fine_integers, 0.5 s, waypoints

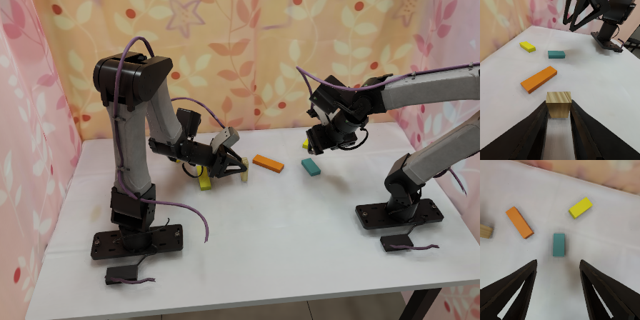R 192 -165 102, 48 13 -87, 25 -97 0, 60. L 209 48 50, -2 -91 -41, -99 -3 12, 29. Camera -571 159 731, 76 -11 -64, -14 -99 0
19208,-16538,10193,-29485,-3754,-7892,5962,20938,4796,4989,15732,-14041,8888,2882

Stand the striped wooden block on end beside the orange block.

19147,-16557,10155,-29483,-3828,-7903,5960,22157,4083,6954,14589,-14493,10116,1065
